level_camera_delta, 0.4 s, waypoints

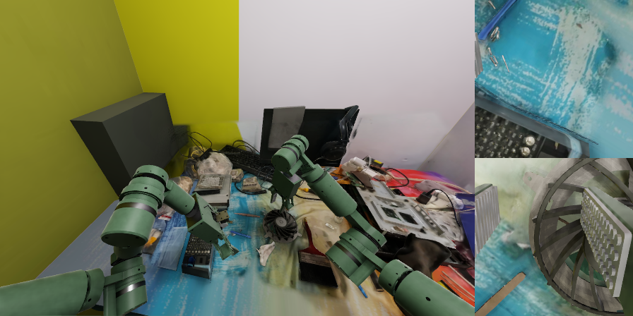R 177 559 452, -1 99 15, 54 13 -83, 49. L -24 499 270, 39 90 17, 39 0 -92, 85. Base. Camera 620, 0 56 83, 100 0 0

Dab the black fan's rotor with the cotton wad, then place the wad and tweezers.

R559502511495449496502 L500500500 B500500500
